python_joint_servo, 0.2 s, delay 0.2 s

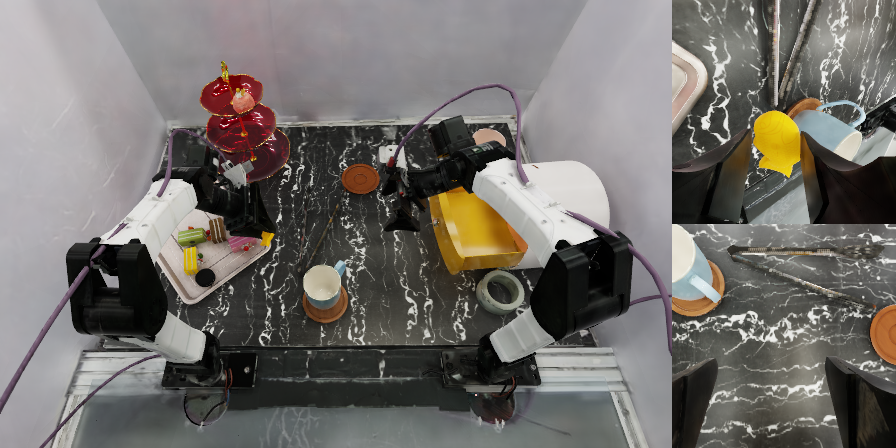R joints 19 91 77 -49 -51 -57, 300 -85 197, 3 83 -56, 100 -3 2, 86. L joints -2 90 66 -48 36 -11, 292 188 128, 22 -59 -78, -2 -80 60, 37. Camera -125 9 848, 51 2 -86, 0 -100 -2
right.servo_j([0.337, 1.584, 1.348, -0.850, -0.894, -1.003])
right.gripper.move(0.086)
left.servo_j([-0.030, 1.575, 1.145, -0.844, 0.625, -0.189])
left.gripper.move(0.037)

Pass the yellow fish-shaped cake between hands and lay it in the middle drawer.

right.servo_j([0.296, 1.515, 0.981, 0.007, -1.278, -0.383])
right.gripper.move(0.087)
left.servo_j([-0.140, 1.538, 1.060, -0.456, 0.915, -0.729])
left.gripper.move(0.000)
